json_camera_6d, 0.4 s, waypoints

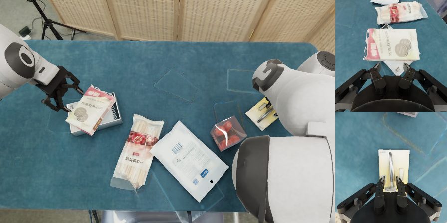R 414 -10 885, 0 37 93, -61 -74 29, 33. L -345 -39 842, 37 52 77, -46 83 -33, 70. Camera 844, 0 -37 -93
{"right": {"position": [0.414, -0.010, 0.885], "rotation": [-0.790, 0.569, -0.228, -0.613, -0.735, 0.289], "gripper": 0.033}, "left": {"position": [-0.345, -0.039, 0.842], "rotation": [0.807, 0.227, -0.545, -0.456, 0.826, -0.331], "gripper": 0.070}}

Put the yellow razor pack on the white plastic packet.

{"right": {"position": [0.413, -0.025, 0.845], "rotation": [-0.790, 0.569, -0.228, -0.613, -0.735, 0.289], "gripper": 0.000}, "left": {"position": [-0.345, -0.039, 0.842], "rotation": [0.808, 0.227, -0.544, -0.455, 0.827, -0.331], "gripper": 0.070}}
